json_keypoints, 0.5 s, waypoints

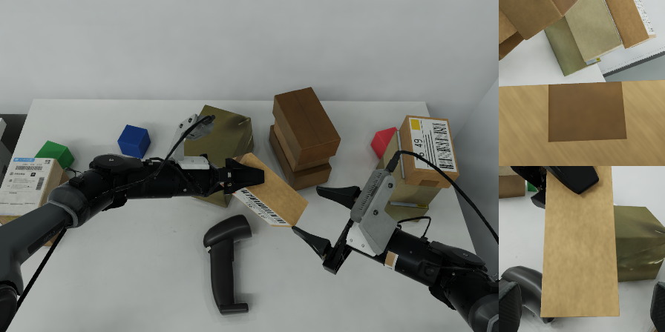R 282 -131 190, 57 76 -30, 82 -55 17, 77. L 346 -22 190, 22 -91 -36, -42 -42 81, 76. Camera -19 -9 779, 55 -3 -83, -1 -100 3
{"right": {"points": [213.1, -222.9, 225.6, 242.2, -104.7, 181.8, 321.4, -157.7, 198.1]}, "left": {"points": [318.9, 86.7, 232.2, 325.6, -42.3, 228.4, 365.6, -2.2, 150.8]}}

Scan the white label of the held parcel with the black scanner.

{"right": {"points": [144.4, -207.0, 189.7, 192.8, -115.6, 112.0, 256.3, -186.9, 127.9]}, "left": {"points": [338.8, 108.1, 234.2, 363.4, -11.1, 215.6, 376.7, 12.1, 167.0]}}
